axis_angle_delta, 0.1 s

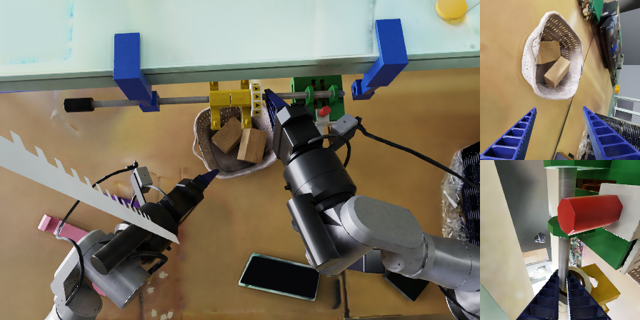R 518 -50 330, 90 27 -33, -34 -2 -94, 12. L 397 71 161, 65 -47 -60, 38 -48 79, 66. Camera 253 2 924, 24 0 -97, 0 -100 0

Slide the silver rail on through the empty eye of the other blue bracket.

right position: 0.0 -0.1 0.2; rotation: 0.43 -0.87 -0.24 0.3; gripper: 0.0
left position: 0.0 0.0 0.0; gripper: 6.6
